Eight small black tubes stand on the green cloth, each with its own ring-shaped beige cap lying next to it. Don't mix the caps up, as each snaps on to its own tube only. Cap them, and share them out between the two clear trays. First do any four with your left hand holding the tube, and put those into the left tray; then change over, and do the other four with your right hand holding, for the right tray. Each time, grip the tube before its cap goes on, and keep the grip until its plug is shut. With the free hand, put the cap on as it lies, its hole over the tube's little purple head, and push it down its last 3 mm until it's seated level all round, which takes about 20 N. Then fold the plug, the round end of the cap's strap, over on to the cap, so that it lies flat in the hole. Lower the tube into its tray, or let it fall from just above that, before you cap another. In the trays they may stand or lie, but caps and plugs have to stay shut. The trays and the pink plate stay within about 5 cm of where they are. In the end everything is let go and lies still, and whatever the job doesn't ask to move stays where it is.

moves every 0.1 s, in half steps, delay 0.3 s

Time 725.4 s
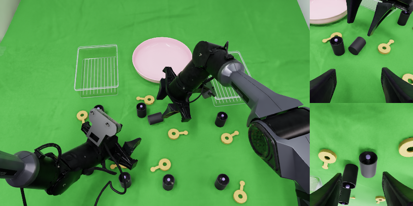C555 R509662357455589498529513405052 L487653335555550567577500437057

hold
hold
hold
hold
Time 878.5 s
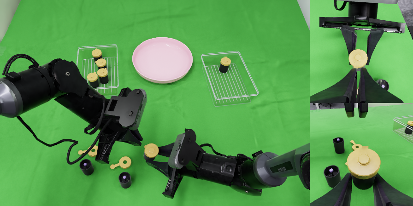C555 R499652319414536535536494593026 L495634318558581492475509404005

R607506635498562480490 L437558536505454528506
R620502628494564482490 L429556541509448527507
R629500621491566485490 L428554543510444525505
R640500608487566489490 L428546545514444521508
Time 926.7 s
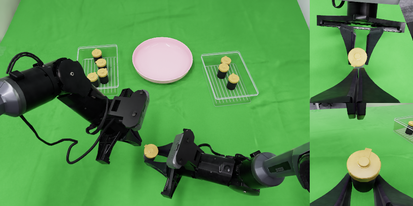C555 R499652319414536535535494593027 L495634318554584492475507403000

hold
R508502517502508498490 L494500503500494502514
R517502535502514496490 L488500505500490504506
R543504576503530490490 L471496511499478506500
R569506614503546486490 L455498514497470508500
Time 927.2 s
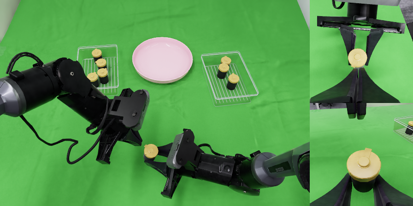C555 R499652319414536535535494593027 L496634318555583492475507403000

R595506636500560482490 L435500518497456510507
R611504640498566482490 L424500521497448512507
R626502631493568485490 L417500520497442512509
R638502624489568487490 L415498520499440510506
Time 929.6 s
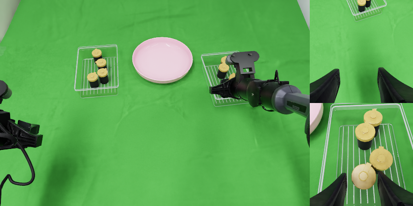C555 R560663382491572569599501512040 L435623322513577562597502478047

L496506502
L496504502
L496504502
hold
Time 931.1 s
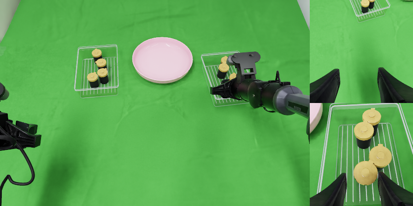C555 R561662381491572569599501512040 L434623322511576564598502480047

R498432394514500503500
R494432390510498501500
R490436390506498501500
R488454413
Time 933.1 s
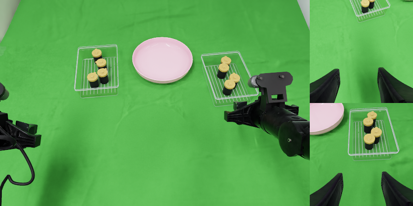C555 R561640348489564576599503512049 L434623322511576564598502480047

hold
hold
hold
hold
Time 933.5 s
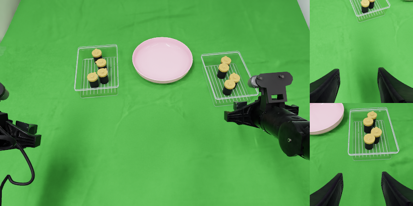C555 R561640348489564576599503512049 L434623322511576564598502480047

hold
hold
hold
hold
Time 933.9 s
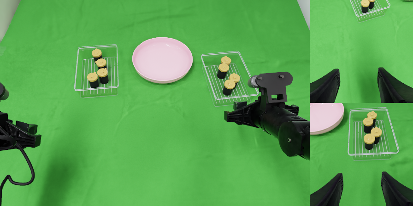C555 R561640348489564576599503512049 L434623322511576564598502480047

done
